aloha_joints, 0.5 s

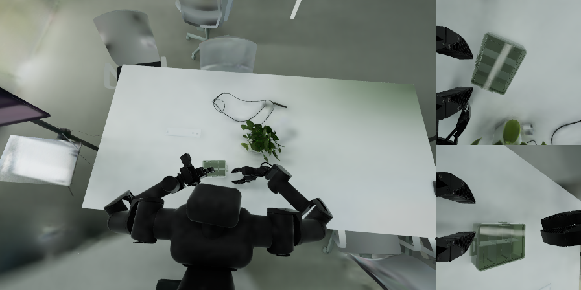R joints -8 -52 46 -101 -3 3 50, 260 -102 100, -9 70 -71, 99 12 0, 50. L joints 4 48 -42 -129 116 4 58, 267 55 163, 26 -42 -87, 45 -74 50, 49. Camera 67 -8 1360, 31 2 -95, 7 -100 0
[0.063, 0.829, -0.733, -2.250, 2.018, 0.076, 1.011, 0.47, -0.131, -0.906, 0.809, -1.761, -0.055, 0.053, 0.868, 0.48]

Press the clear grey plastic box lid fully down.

[0.066, 0.828, -0.726, -2.250, 2.017, 0.077, 1.009, 0.48, -0.130, -0.907, 0.807, -1.761, -0.058, 0.054, 0.871, 0.48]
